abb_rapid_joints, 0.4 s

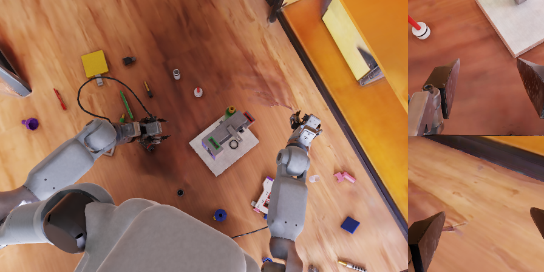R joints -53 80 12 75 25 -27 20, 621 -189 148, 78 -4 -63, -6 -100 -1, 77. L joints 100 -47 -35 -109 -1 14 34, 322 261 182, 51 -42 -75, -77 -62 -17, 51. Camera 122 3 1427, 19 10 -98, 46 -89 0
T_ROB_R: MoveAbsJ [-53.2,80.2,11.6,75.3,24.5,-27.0,20.1], vmax, fine, tool0;
T_ROB_R: g_MoveTo 77.0;
T_ROB_L: MoveAbsJ [100.3,-47.4,-35.3,-109.0,-1.4,14.1,34.3], vmax, fine, tool0;
T_ROB_L: g_MoveTo 51.1;

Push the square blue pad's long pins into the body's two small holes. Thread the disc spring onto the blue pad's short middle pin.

T_ROB_R: MoveAbsJ [-50.3,78.0,7.4,73.0,29.9,-26.1,22.8], vmax, fine, tool0;
T_ROB_R: g_MoveTo 76.4;
T_ROB_L: MoveAbsJ [98.7,-42.5,-28.3,-110.5,5.5,14.5,37.4], vmax, fine, tool0;
T_ROB_L: g_MoveTo 50.5;
